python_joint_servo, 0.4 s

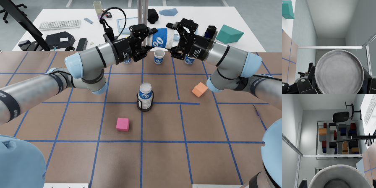R joints 80 -66 102 -219 -21 92, 641 -89 425, 50 87 0, -1 0 -100, 87. L joints -97 -116 -99 36 37 -90, 625 -46 425, 51 -86 0, 0 0 100, 62. Camera 201 0 734, 49 0 -87, 1 -100 0
right.servo_j([1.403, -1.148, 1.785, -3.826, -0.358, 1.605])
right.gripper.move(0.087)
left.servo_j([-1.687, -2.020, -1.734, 0.622, 0.641, -1.574])
left.gripper.move(0.062)

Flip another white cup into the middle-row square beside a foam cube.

right.servo_j([1.394, -1.153, 1.791, -3.828, -0.349, 1.606])
left.gripper.move(0.061)
